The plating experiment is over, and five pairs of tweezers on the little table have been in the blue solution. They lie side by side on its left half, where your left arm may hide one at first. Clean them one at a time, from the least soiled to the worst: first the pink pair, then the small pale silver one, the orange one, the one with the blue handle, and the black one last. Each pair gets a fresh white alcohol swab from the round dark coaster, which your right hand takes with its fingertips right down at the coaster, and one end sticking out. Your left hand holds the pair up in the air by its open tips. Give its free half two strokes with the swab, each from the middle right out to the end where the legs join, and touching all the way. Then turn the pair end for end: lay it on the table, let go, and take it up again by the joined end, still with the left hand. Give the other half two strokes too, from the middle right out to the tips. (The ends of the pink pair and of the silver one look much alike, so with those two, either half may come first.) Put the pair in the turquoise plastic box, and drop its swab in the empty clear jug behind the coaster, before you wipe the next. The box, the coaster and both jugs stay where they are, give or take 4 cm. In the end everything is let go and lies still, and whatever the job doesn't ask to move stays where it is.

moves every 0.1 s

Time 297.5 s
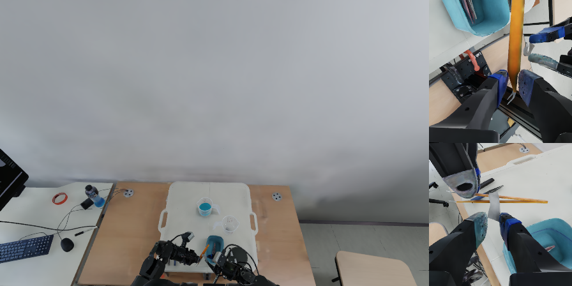C546 R495768322419536546549501587011e577726270 L490769320571570499565433464011e433731270

R495501503
R495502503
R496502503
R497499503
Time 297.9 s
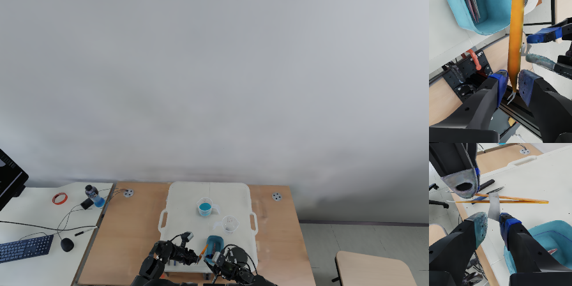C546 R494769323418534546549501587011e576727270 L490769320570571500566434465011e433731271

R498498502 L502499500e496498502
R499498502 L502499500e496498502
R499498502 L502499499
R499498502 L502499499
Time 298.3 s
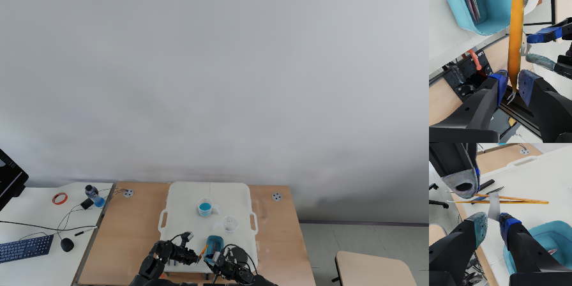C546 R494769323418534546549501587011e576728270 L490769320570571500566434464011e432731271

R499498502 L502499499
R499499501 L502499499
L502499499
hold
hold
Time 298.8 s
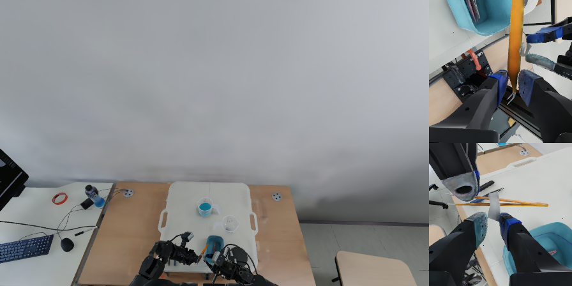C546 R493769323418534546549500587011e576728271 L490770320571571500566434465011e432731271

hold
R503500506
R507500512
R510501517
R512502520
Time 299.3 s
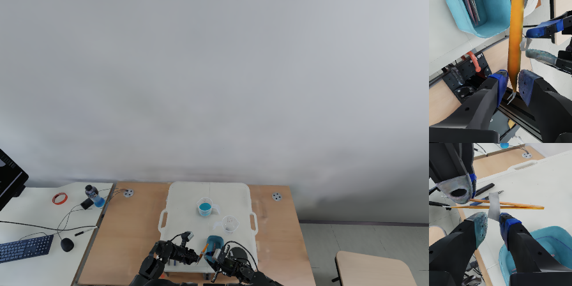C546 R494768326416532544547502588011e576728272 L490769321571570501566434464011e432731271

R513504522501502498490
R514505522500502498490
R514505522500502498490
R513505522501502498490
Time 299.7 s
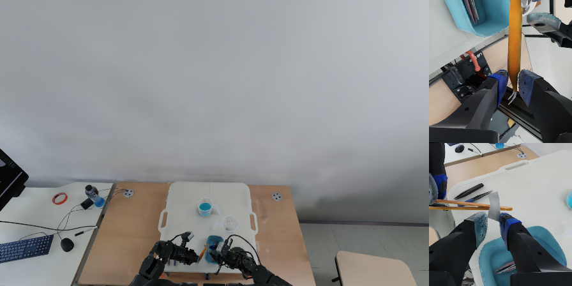C546 R498768333416532544547501588011e576727276 L490769320571570500566434465011e432731271

R513504521
R512504520
R514498511
R514492501 L496503502
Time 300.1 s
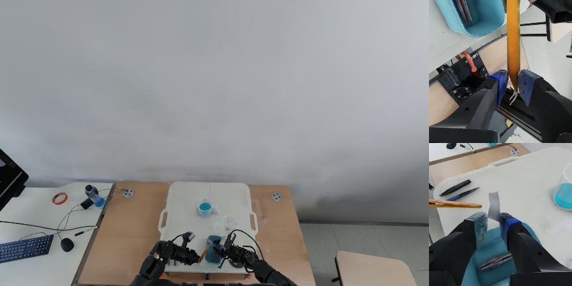C546 R502769339418534546549500587011e576727278 L492768320573568499563432463011e432731271

R504490484 L494505503500498503490
R494493471 L495504502
R490497468 L496502501
R488500468 L498501501
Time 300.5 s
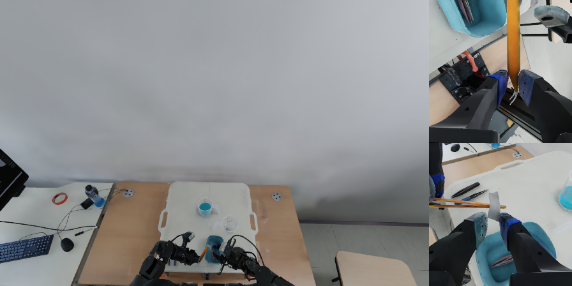C546 R501766332418533546549499587011e578725274 L491768320572569499564433463011e432731271

R486500467 L498501501
R487499472
R490501482e496504489
R491503490e494506491
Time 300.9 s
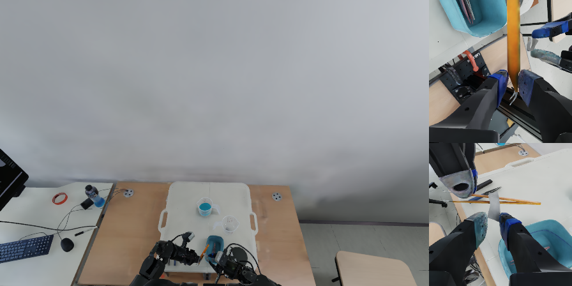C546 R496767323418534546548499588011e578726269 L491768320572569499564433463011e432731271

R491505496
R492507502
R499505510
R505502515
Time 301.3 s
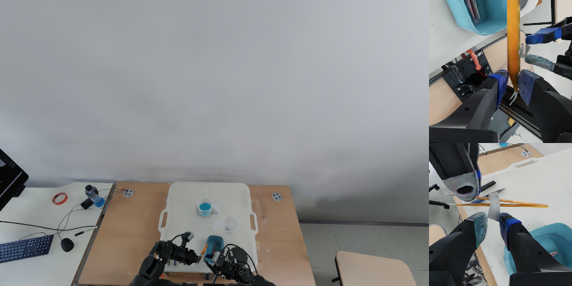C546 R493769323417533545548500588011e575728270 L490770320570571500566434465011e432731271

R509500519 L502498499
R510500520 L502498499
R510501520 L502498500
R510501520 L502499500
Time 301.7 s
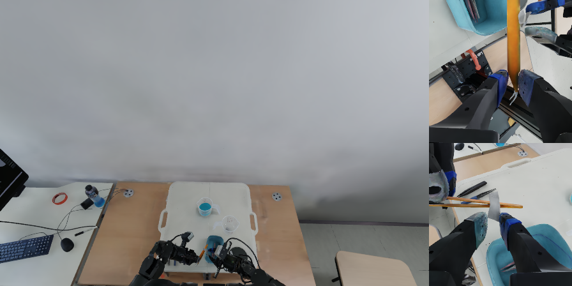C546 R496769330417533545548500588011e575728273 L490769320571571500566434465011e432731271

R510501520
R511501520
R511501519
R511501519
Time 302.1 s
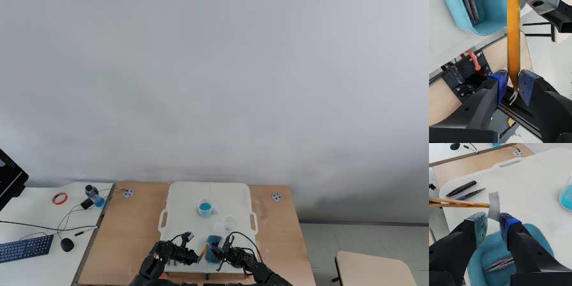C546 R500770337417534545548500588011e575728276 L490769320571570499565433464011e432731271

R513496510
R514490501 L498502500
R513489495 L494509503501498505490
R512490493 L492515505503497509490
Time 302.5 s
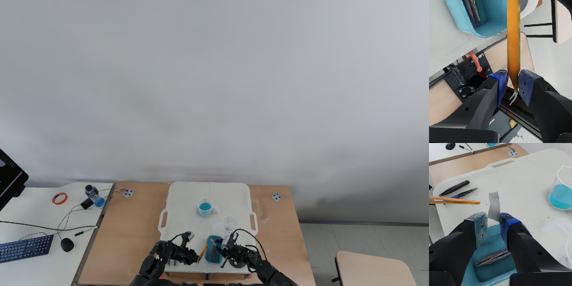C546 R505767339418534546549499587011e578725276 L490770321569572502568436463011e432731271

R514494488 L491521507505497513490
R517497486 L490526506505496515490
R518501484 L490527506505496515490
R518502483 L490528506505496515490
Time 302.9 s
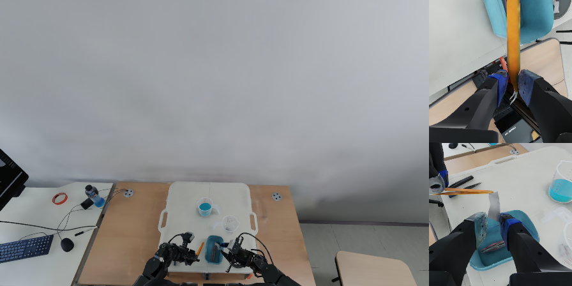C546 R511766334418534546549500587011e582722273 L485780325552584513581456462011e434732271

R511501489 L490528506505496515490
R505500495 L490528506506496516490
R501498499 L489528507506496516490
R501498499 L490528506505496516490
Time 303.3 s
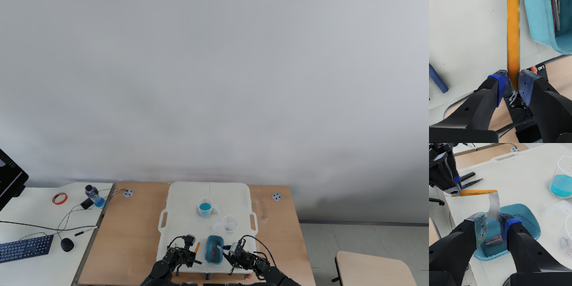C546 R513767332418534546548500587011e583720271 L481791328530592524591479464011e437734271

L489528507506496516490
L492526507506497514490
L494518503503498509490
L497515502501499504490
